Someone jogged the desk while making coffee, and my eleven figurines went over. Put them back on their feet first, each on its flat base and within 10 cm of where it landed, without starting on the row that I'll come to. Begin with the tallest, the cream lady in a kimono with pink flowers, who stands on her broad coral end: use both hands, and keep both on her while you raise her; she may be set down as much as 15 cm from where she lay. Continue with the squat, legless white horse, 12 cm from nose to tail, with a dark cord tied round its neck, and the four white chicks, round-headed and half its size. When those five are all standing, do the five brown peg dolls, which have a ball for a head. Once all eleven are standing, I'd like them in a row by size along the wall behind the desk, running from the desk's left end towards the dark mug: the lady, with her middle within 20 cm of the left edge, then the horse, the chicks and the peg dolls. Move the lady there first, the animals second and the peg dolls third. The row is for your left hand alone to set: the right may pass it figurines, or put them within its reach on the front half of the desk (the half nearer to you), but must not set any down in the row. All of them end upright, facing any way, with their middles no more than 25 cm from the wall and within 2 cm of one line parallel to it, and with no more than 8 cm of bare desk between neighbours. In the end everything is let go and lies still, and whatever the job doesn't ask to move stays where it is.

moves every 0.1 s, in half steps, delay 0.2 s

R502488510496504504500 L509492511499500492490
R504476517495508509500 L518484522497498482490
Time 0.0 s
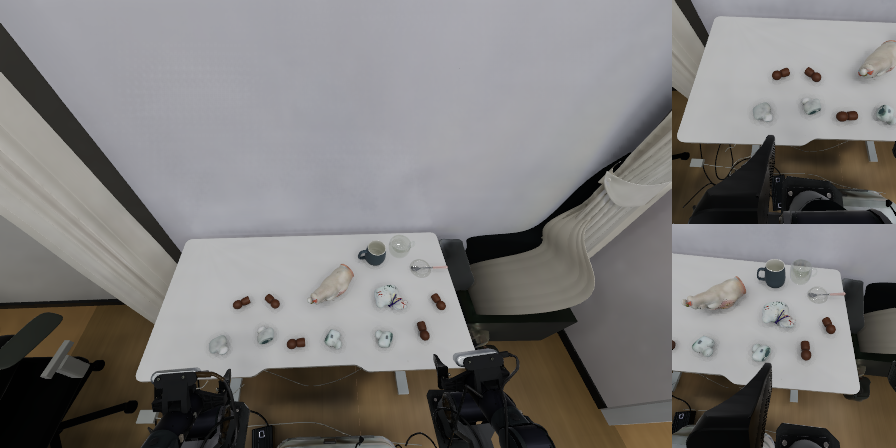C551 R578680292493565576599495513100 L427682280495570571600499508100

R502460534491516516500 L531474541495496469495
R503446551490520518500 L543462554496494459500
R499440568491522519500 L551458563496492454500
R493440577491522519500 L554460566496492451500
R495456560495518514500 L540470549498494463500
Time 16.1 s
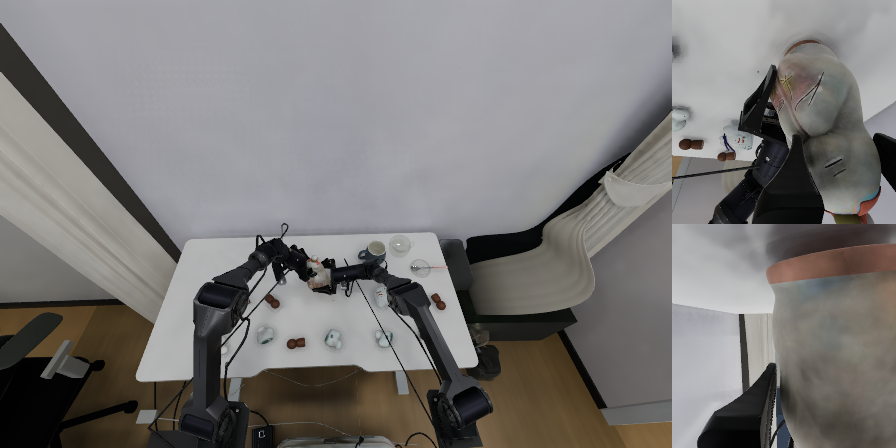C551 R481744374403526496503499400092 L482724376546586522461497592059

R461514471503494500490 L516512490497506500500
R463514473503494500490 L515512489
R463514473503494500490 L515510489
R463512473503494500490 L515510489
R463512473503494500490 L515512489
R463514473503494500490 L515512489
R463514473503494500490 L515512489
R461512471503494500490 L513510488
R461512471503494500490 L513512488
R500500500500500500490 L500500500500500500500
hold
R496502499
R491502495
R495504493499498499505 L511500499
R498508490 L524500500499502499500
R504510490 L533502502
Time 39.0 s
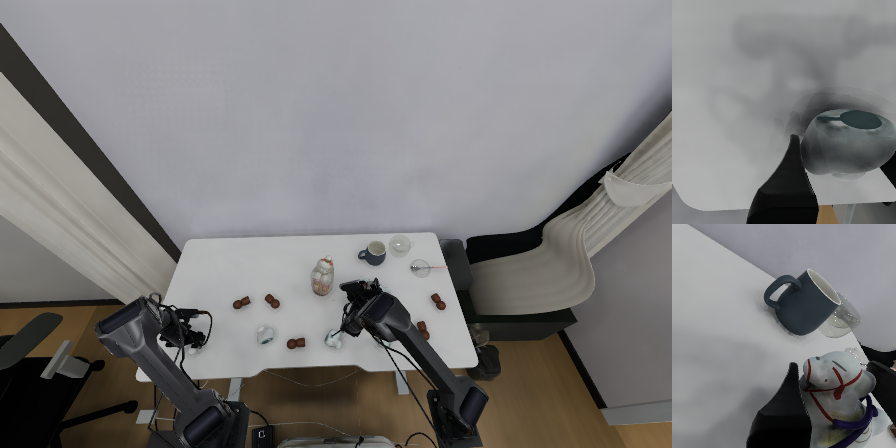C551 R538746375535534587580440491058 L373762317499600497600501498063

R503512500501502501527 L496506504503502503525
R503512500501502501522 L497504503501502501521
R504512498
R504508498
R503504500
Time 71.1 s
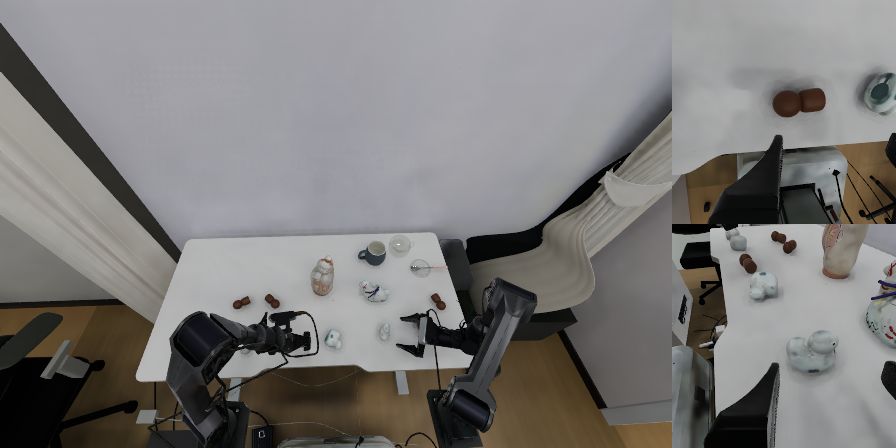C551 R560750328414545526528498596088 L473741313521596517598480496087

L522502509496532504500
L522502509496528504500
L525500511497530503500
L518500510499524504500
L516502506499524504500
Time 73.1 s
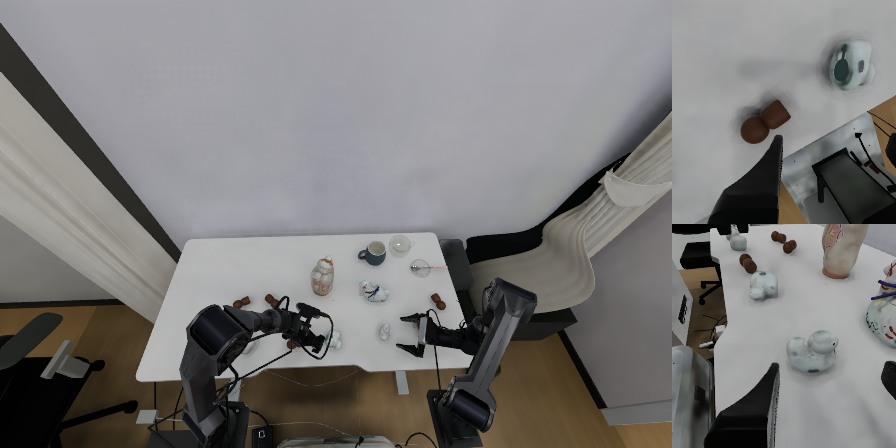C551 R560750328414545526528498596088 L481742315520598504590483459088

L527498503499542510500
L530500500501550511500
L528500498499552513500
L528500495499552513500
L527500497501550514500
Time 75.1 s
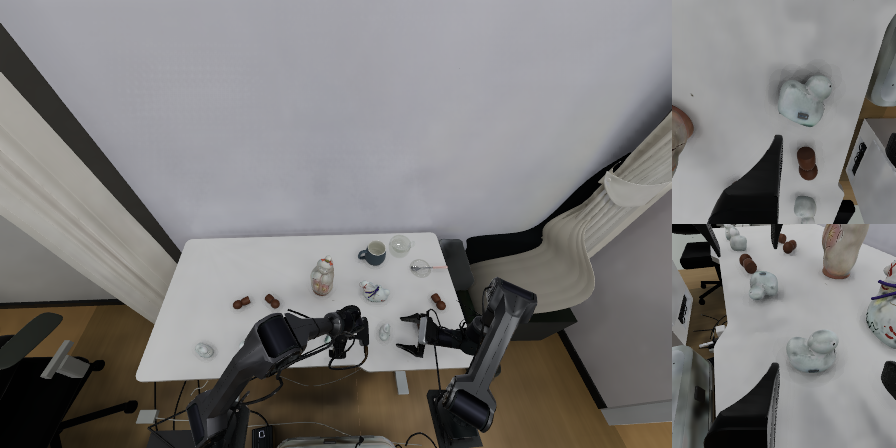C551 R560750328414545526528498596088 L503743318476597509492507401088

L522506506512540529500
L519508506510536528500
L513506506509528524500
L507508504508518518500
L504510504507514514500
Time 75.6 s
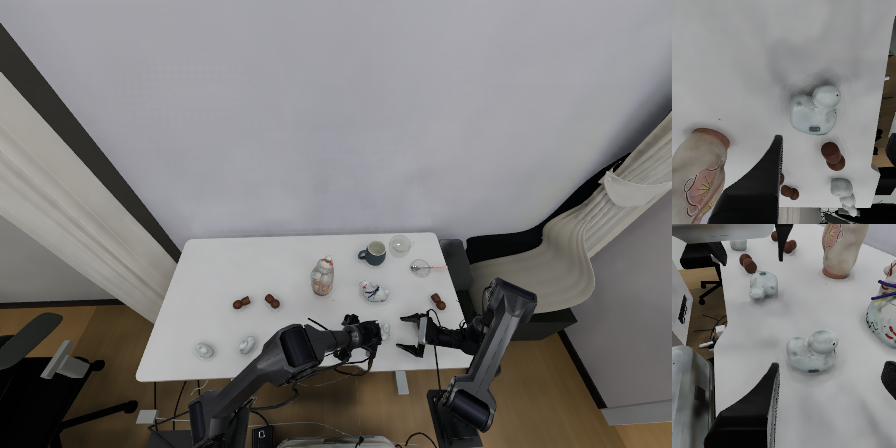C551 R560750328414545526528498596088 L507746320462590523464509407088

L502512504505512512500
L503512505505512512500
L502508504504510511500
L501502501503506508500
L500498500502504504500
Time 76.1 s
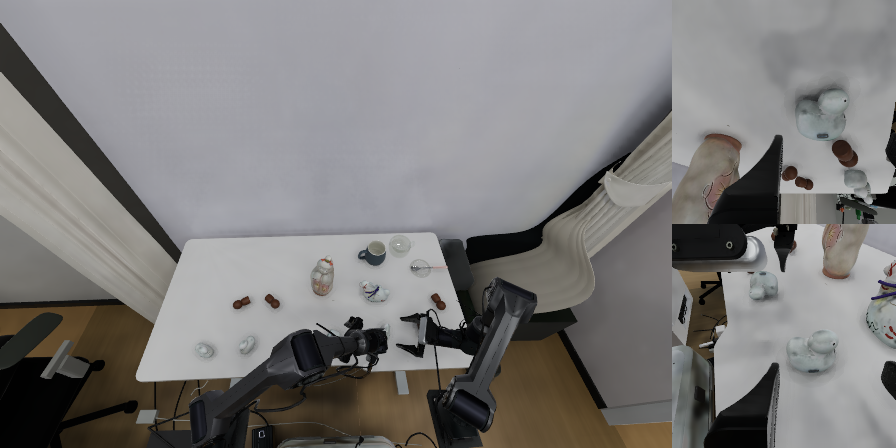C551 R560750328414545526528498596088 L508749320457586528457508410088

L501496499
L501496499
L501496501
hold
hold
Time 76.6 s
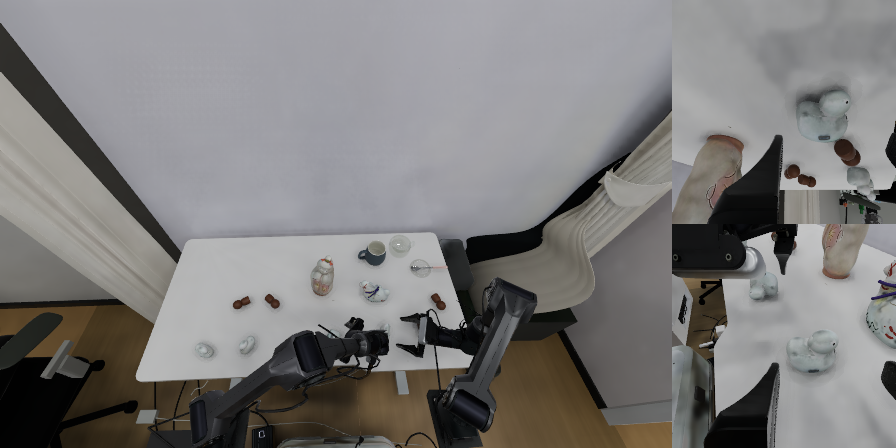C551 R560750328414545526528498596088 L508749320457585529456508410088

hold
hold
L488516505500504506500
L477532511501508511500
L467550516501508511500
L462560519499506510500
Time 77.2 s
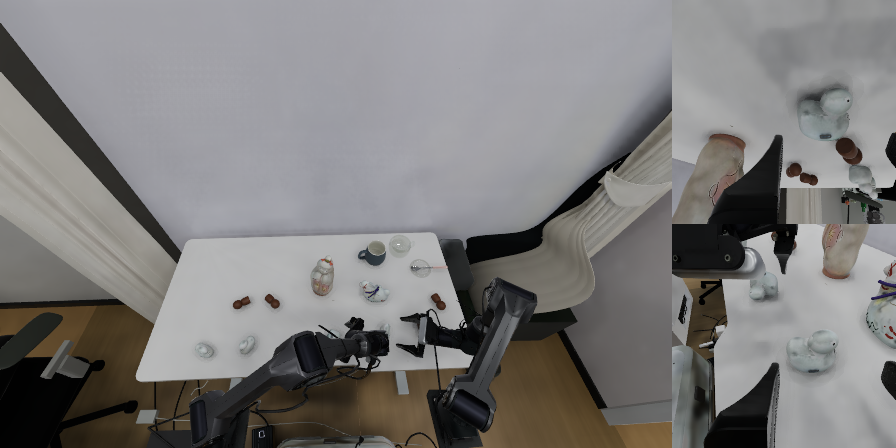C551 R560750328414545526528498596088 L507751321454583531453507412088

L467558519499504504500
L469552520
L475540516
L482532511
L489522506500498497460
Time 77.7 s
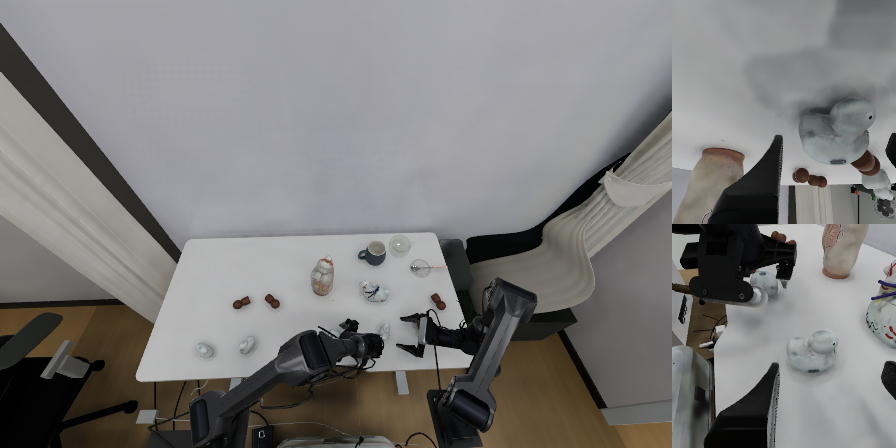C551 R560750328414545526528498596088 L502759324452582532449505414088

L492514503499498499460
L492510501499498499460
L492510501499498499460
L493510502499498499460
L493510502499498499460
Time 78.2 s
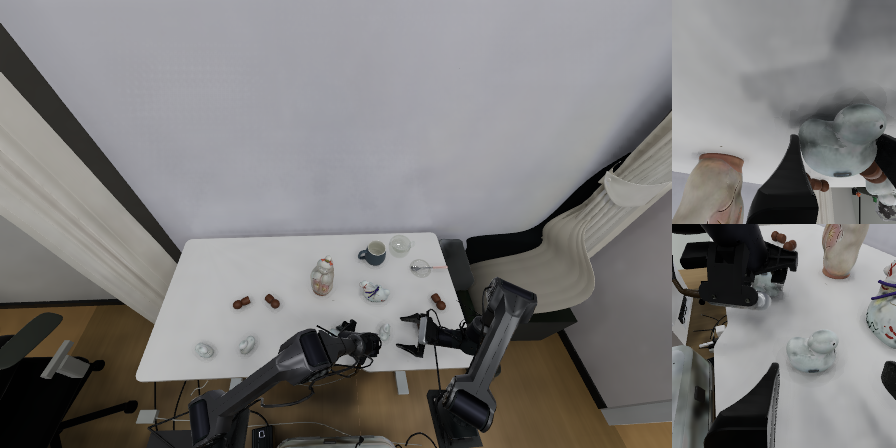C551 R560750328414545526528498596088 L501760325452582532450505414063

L496486499498500496490
L497462497
L500450500502506483490
L512444505504514469490
L514458505504512471490
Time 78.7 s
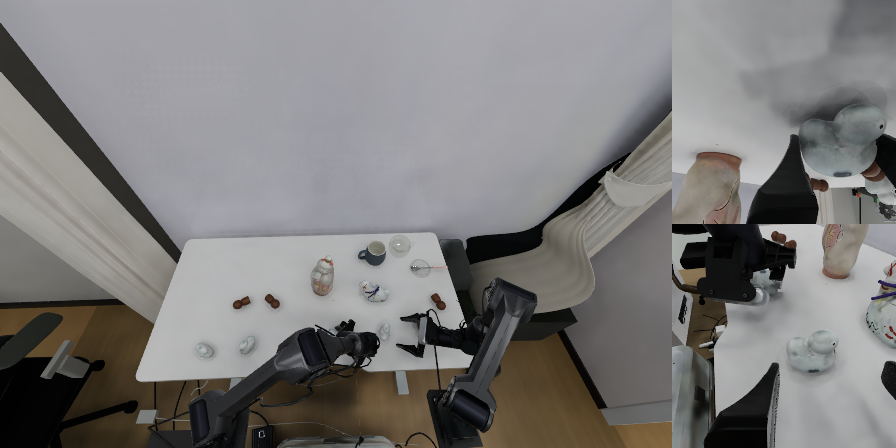C551 R560750328414545526528498596088 L499758324454583532449505414063

L515474508505506483490
L510486506504502493490
L507488504
L507488504
L507488504
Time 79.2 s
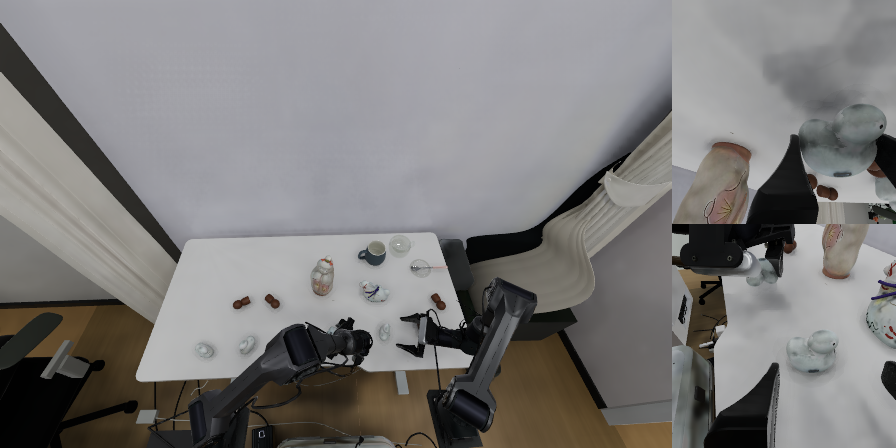C551 R560750328414545526528498596088 L500754325465587535445511417063

L504490504
L503494503
L501496501
hold
hold
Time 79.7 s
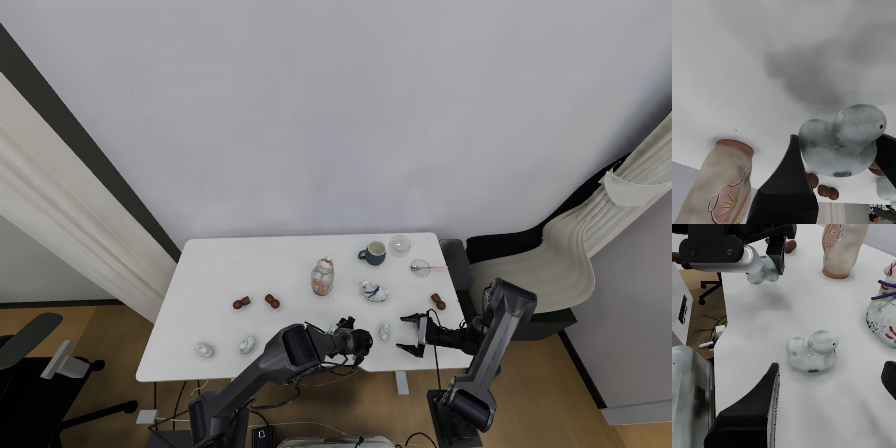C551 R560750328414545526528498596088 L501753325466587536446513417063

L504496501500504484490
L506492502499510467490
L513492503499510456490
L516494506496510451490
L520496504494508449490
L519498503491506450490
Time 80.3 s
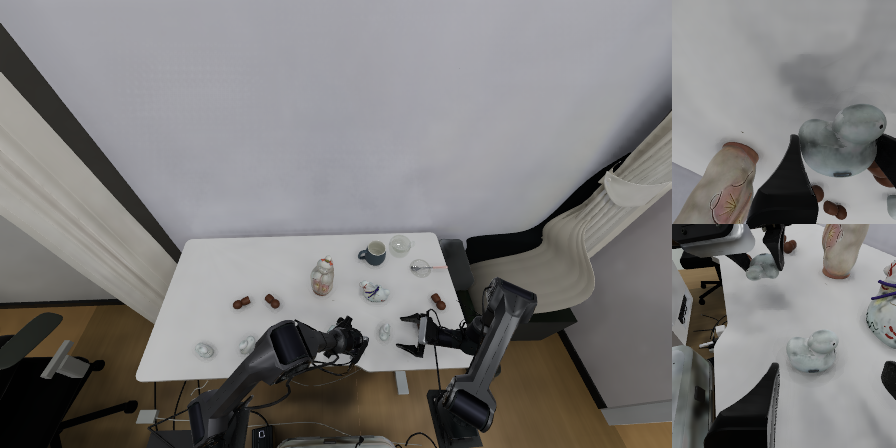C551 R560750328414545526528498596088 L502751325486592536445523420063

L519498503488502450490
L520498502486500450490
L518498500484498451490
L518500500481498452490
L518498500481496452490
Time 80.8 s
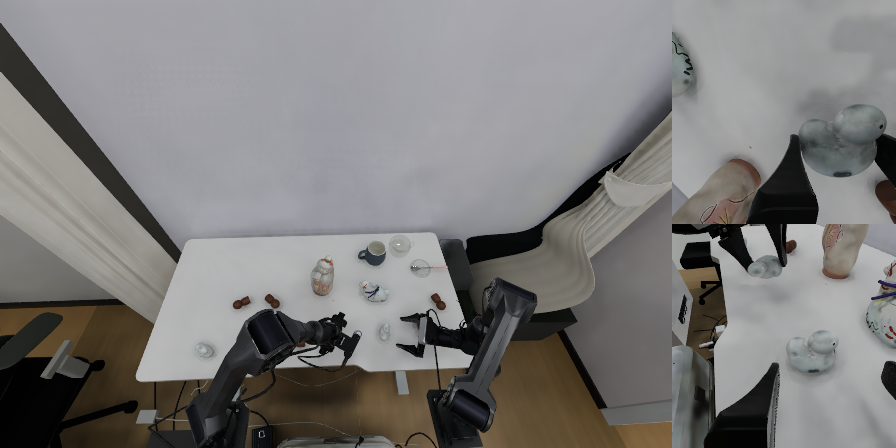C551 R560750328414545526528498596088 L503751326517594528454533417063

L518498500480494453490
L518496500480494453490
L517498499477492453490
L514502496474494453490
L514506493472494456490
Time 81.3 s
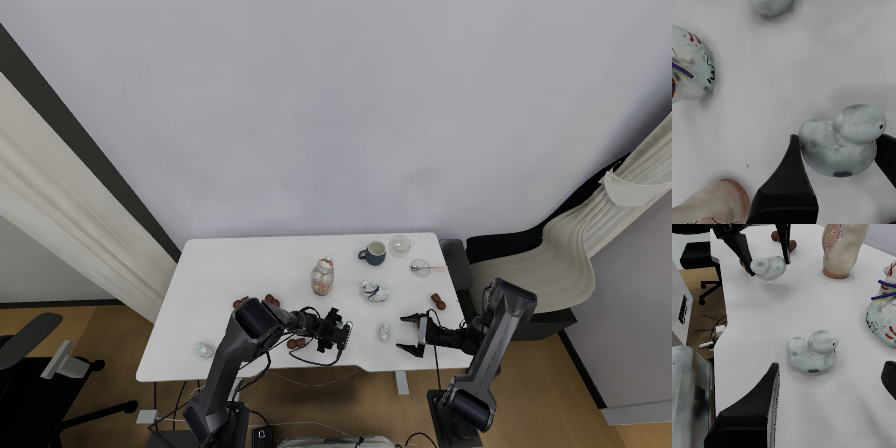C551 R560750328414545526528498596088 L506751327545588518469534411063

L512508492472494456490
L512506492470494458490
L512506495470494455490
L513504498470492455490
L516502500473494455490
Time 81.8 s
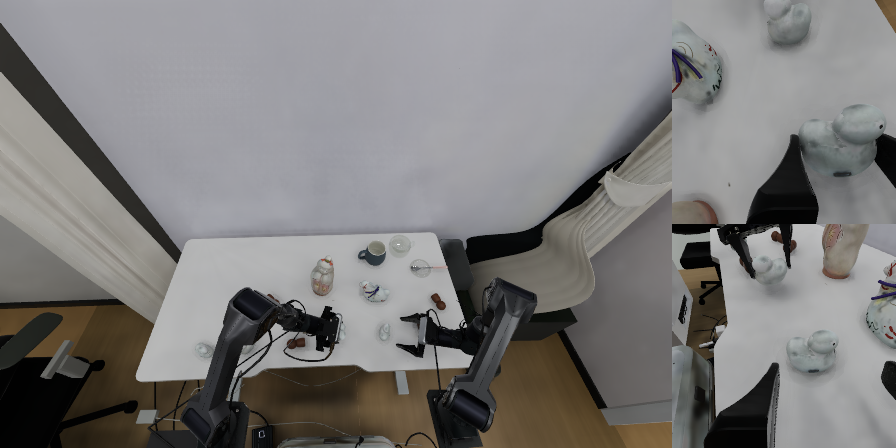C551 R560750328414545526528498596088 L507753326567574506483523404063

L517502502473494455490
L516502503475496459490
L513504501478498462490
L510506501479500466490
L510508501482500468490
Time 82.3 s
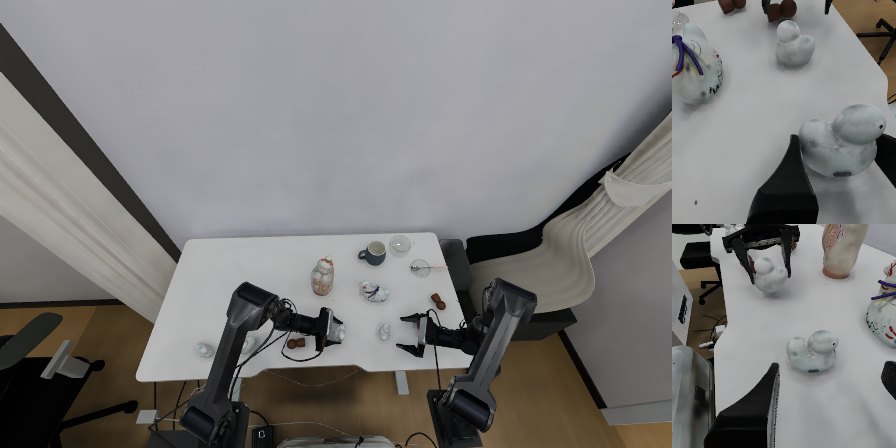C551 R560750328414545526528498596088 L508755326584554497492508401063

L509516502487500475490
L507522501492500479490
L506524500495500488490
L506520500498500490490
L504510501500500494490
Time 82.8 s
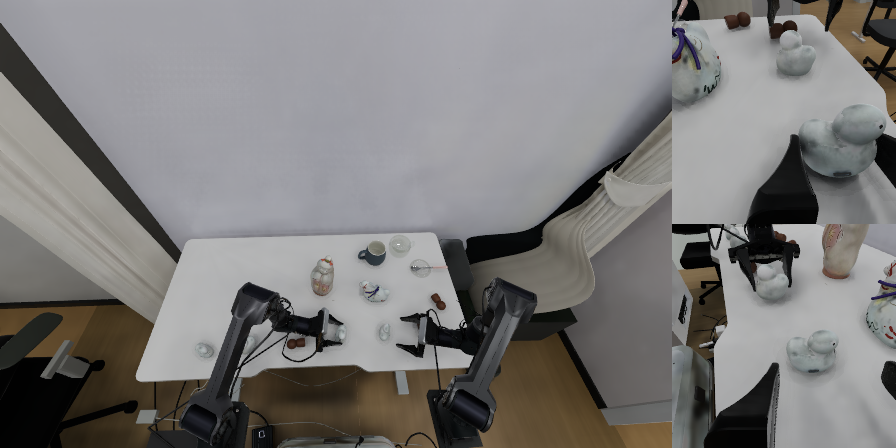C551 R560750328414545526528498596088 L509759326590542494493501400063

L504504501
L503504500501500496526
L503504500501500496526
L503504500500500497522
hold
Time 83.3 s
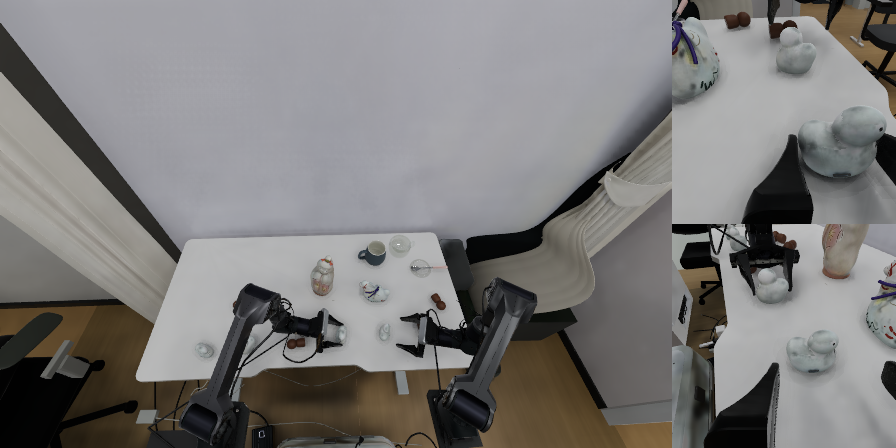C551 R560750328414545526528498596088 L510760326591541493493501400084

hold
hold
hold
L489492501
L475484502
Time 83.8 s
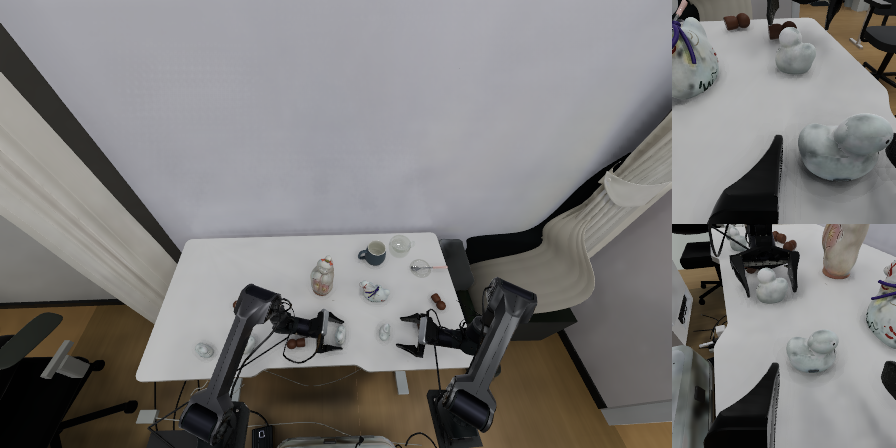C551 R560750328414545526528498596088 L510760326592540493493500400087

L455470503
L445456502
L445452499
L449456497
L467470495
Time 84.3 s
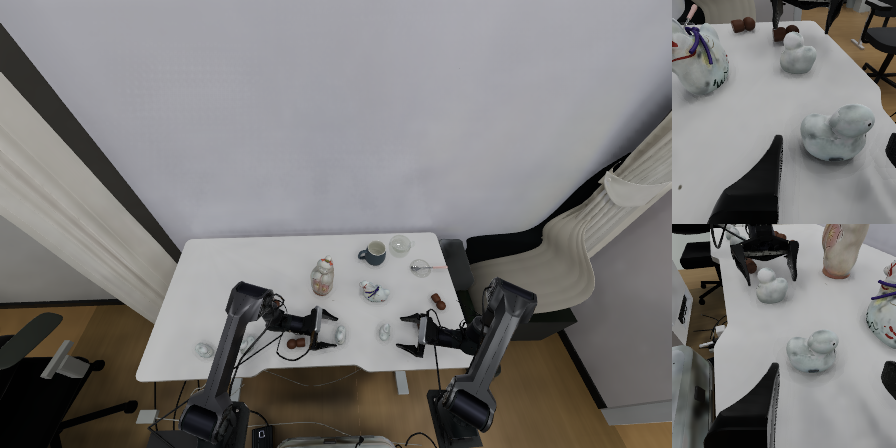C551 R560750328414545526528498596088 L501755328592539495494501400087

L483482495
L494490495
L498494493
L498494493
L498494493
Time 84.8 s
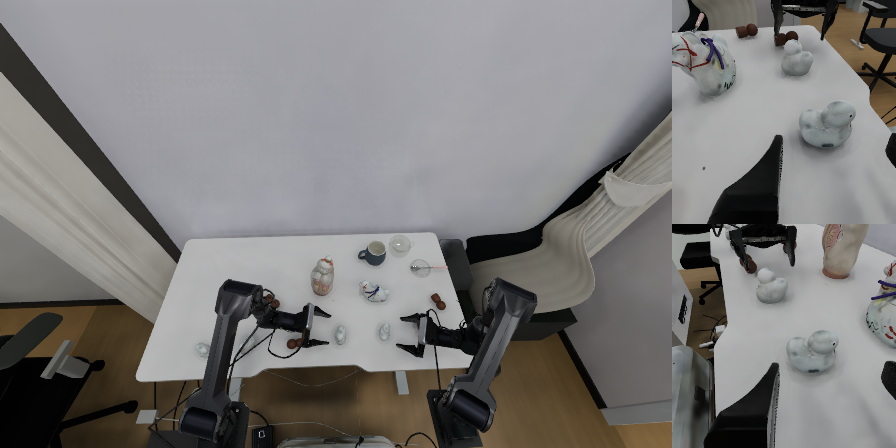C551 R560750328414545526528498596088 L498752329592539495493502400087

L498494496
L500496497
hold
hold
hold
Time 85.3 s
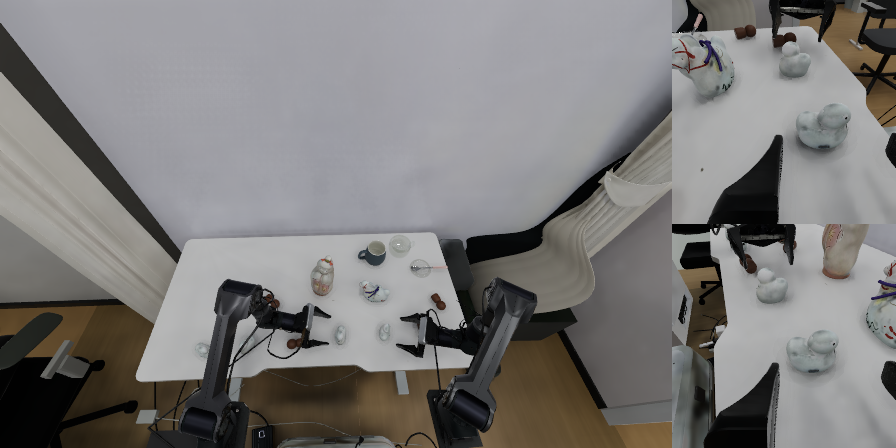C551 R560750328414545526528498596088 L498751328592539494493502400087

hold
R503502503498502493474 L493500499500498503478
R507502504493506486474 L486500498500498503478
R513502506490512472486 L477500496500498506489
R517506507486516464500 L470500498502496507500
R519506509485516457500 L464502495502496510500
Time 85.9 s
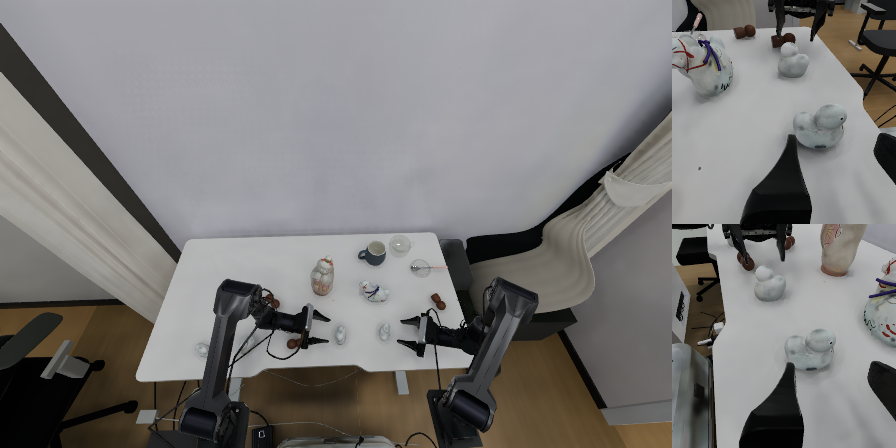C551 R561750328418550527531498595063 L497751327592540494494500400066

R522508509486516453500 L458504493501496511500
R525508511487516451500 L453504490501496514500
R528506511487516451500 L448502489501496514500
R531506514489518453500 L445502489502496515500
R532504512487520454500 L445504489504496514500
